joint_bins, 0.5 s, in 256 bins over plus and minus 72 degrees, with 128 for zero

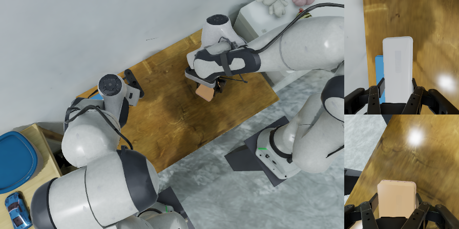R joints 38 1 -23 -148 19 133 -116, 341 -162 99, -30 17 -94, 87 46 -19, 76. L joints -10 15 -3 -141 24 167 54, 519 173 68, 22 1 -98, -98 -2 -22, 58. Camera 125 140 1103, 20 -12 -97, -51 -86 0

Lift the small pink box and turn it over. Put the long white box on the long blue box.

121 136 128 141 150 107 119 106 143 132 125 136 119 124 148 50
